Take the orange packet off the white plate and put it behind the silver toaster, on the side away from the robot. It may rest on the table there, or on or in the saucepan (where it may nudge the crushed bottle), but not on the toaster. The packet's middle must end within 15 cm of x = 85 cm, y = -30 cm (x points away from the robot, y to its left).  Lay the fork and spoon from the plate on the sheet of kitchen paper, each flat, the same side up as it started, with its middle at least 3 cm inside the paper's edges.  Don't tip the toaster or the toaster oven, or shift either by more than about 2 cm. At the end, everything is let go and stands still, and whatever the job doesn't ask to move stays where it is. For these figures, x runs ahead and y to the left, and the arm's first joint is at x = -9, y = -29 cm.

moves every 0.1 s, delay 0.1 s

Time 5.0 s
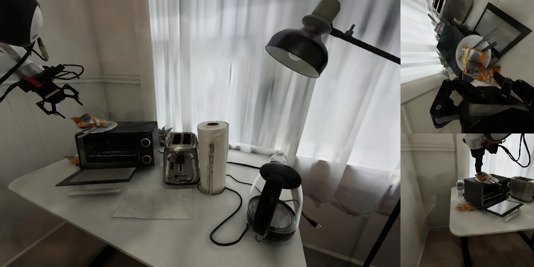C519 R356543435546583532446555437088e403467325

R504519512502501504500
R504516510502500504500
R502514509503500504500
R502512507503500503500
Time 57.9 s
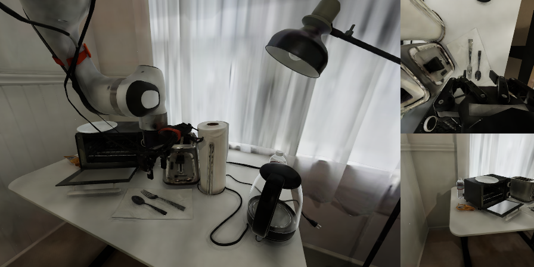C519 R463582372499600500458499409070e433441287

R499498498
R499498498
R499498499
R499498499
R499498499
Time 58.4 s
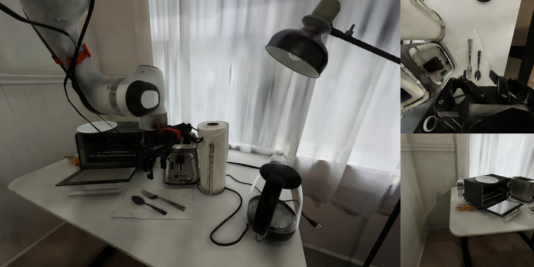C519 R463582372499600500458499409070e433441287

R500498499
hold
hold
hold
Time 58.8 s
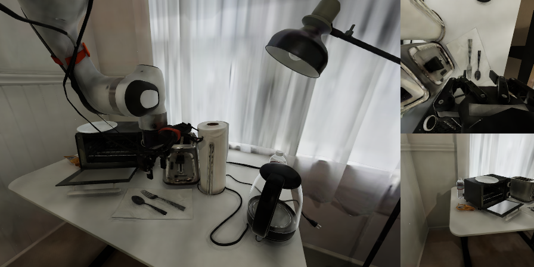C519 R463582371499600500458499409070e433441287

hold
hold
hold
hold
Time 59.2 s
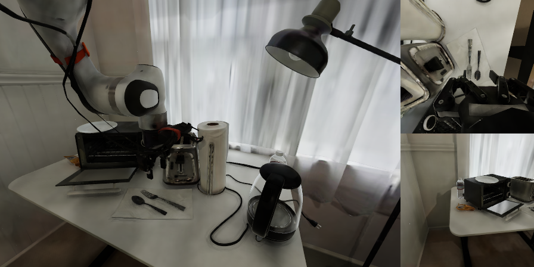C519 R463581371499600500458500409070e433441286

hold
hold
hold
hold
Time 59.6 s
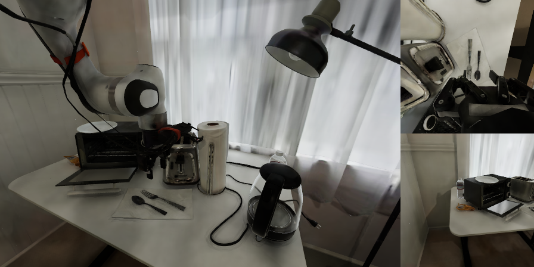C519 R463581371499600500458500409070e433441286

hold
hold
hold
hold
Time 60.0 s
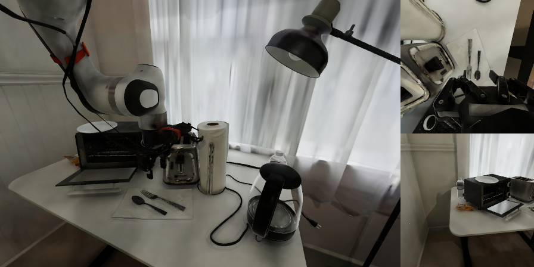C519 R463581371499600500458500409070e433441286

done
